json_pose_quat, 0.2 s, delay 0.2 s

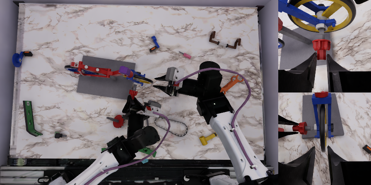R 397 -73 159, 23 93 -30, 97 -24 2, 25. L 339 17 113, 93 -5 -36, -22 -87 -44, 16. Camera 301 0 853, 8 -1 -100, 0 -100 1
{"right": {"position": [0.397, -0.073, 0.159], "rotation": [0.360, -0.630, -0.501, -0.472], "gripper": 0.025}, "left": {"position": [0.339, 0.017, 0.113], "rotation": [0.123, -0.793, 0.221, -0.554], "gripper": 0.016}}

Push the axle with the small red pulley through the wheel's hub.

{"right": {"position": [0.398, -0.073, 0.157], "rotation": [0.360, -0.631, -0.500, -0.470]}, "left": {"position": [0.341, 0.016, 0.114], "rotation": [0.141, -0.790, 0.224, -0.554], "gripper": 0.000}}
